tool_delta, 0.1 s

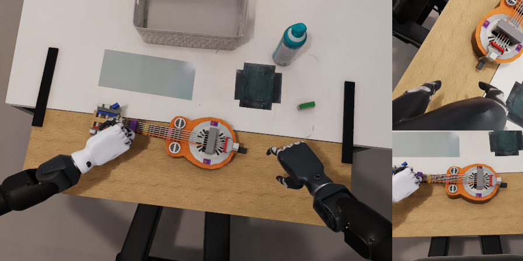R 203 887 87, -35 93 -5, -38 -9 92, 57, tips -17 84 170, -16 161 178, -33 104 137, -39 104 115, -53 104 115. L -207 920 189, -2 86 50, 99 -4 11, 25, tips 42 108 148, 41 161 145, 50 116 106, 63 116 91, 86 113 82. Camera 1038, 0 98 20, 100 0 0

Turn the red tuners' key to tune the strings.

R500500500500500500503t500501500i500499500 L491486499506497483498t500501500i500500500l500500500
